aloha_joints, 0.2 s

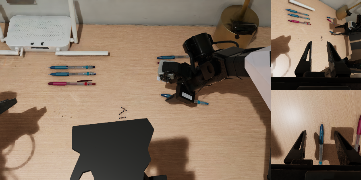R joints 16 115 -65 15 22 -53, 361 -162 60, 18 47 -87, 95 -32 2, 54. L joints 6 78 -31 -15 -43 -17, 299 235 216, 60 -65 -47, -26 -71 66, 30. Camera -11 7 851, 44 -8 -90, -13 -99 3
[0.113, 1.366, -0.541, -0.261, -0.754, -0.293, 0.27, 0.277, 2.008, -1.134, 0.253, 0.391, -0.926, 0.49]

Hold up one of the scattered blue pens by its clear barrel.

[0.113, 1.366, -0.541, -0.261, -0.754, -0.293, 0.27, 0.220, 2.004, -1.128, 0.287, 0.425, -0.959, 0.49]
